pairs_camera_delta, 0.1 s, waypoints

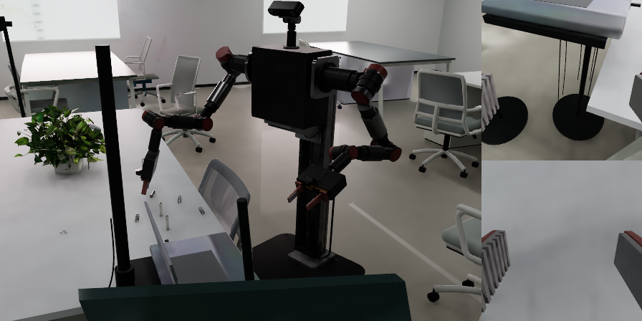R -402 118 1978, -25 92 32, -2 -33 94, 56. L 193 135 1521, -68 56 -47, -68 -26 68, 70. Base. Camera 868, 0 -94 -34

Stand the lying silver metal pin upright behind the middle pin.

R: position x=+9 y=-9 z=+28 rotation rx=-1.8 ry=+27.3 rz=+0.8 grip=-1 | L: position x=+0 y=+0 z=+0 | base forward=+0 left=+1 turn_left=+0.0
